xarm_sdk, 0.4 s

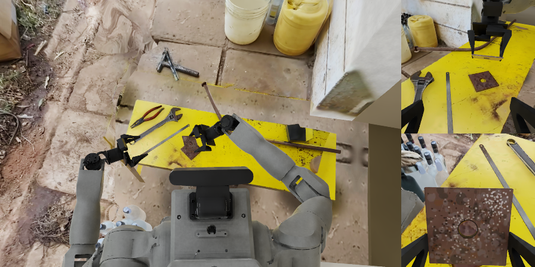R 476 56 95, -21 77 -60, 96 27 2, 80. L 434 284 179, 41 -88 -24, -91 -42 -2, 89. Camera -1 21 1383, 38 0 -93, -1 -100 -1
right.set_servo_cartesian([476.0, 56.2, 95.1, 178.2, -52.8, 107.3])
right.set_gripper_position(757)
left.set_servo_cartesian([433.9, 284.0, 179.0, -176.3, -76.1, -69.0])
left.set_gripper_position(841)

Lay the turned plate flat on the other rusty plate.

right.set_servo_cartesian([488.7, 32.2, 70.3, 178.4, -31.0, 110.1])
right.set_gripper_position(606)
left.set_servo_cartesian([432.2, 285.3, 174.8, -178.7, -75.2, -66.4])
left.set_gripper_position(847)
